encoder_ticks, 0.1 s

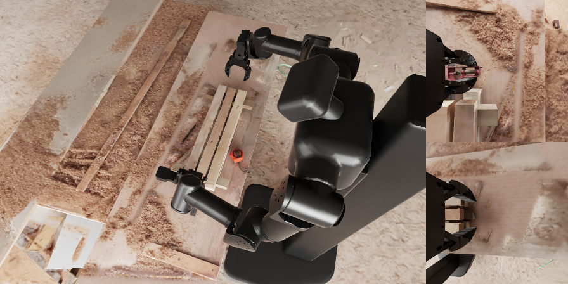R joints -3 -50 -3 -70 -138 17 -73, 356 -567 107, 6 0 -100, -100 1 -6, 76. L joints -17 3 -14 -81 58 71 56, 415 106 34, 22 2 -98, 3 -100 -2, 34. Camera 145 522 1329, 15 -48 -86, -95 -30 0
2016,1478,2010,1254,477,2240,1212,76,1857,2081,1884,1130,2706,2859,2680,34

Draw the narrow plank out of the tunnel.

2016,1478,2010,1254,477,2240,1212,75,1854,2077,1873,1136,2708,2851,2684,0
